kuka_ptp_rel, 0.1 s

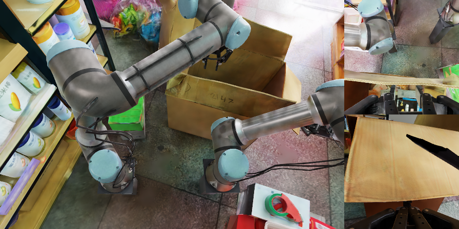R joints 2 -41 83 -77 -55 13, 299 -729 387, 55 69 -47, 82 -56 12, 0. L joints 33 -77 69 -75 -102 -42, 365 -168 781, -23 -2 -97, 23 97 -7, 41. Camera -188 13 1421, 46 -3 -89, -1 -100 2

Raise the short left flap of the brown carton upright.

R: PTP_REL {A1 -0.05, A2 -0.89, A3 -0.54, A4 0.38, A5 -0.41, A6 0.38}
L: PTP_REL {A1 0.80, A2 -3.48, A3 3.17, A4 -1.11, A5 1.98, A6 0.03}
L: GRIP(81.2)
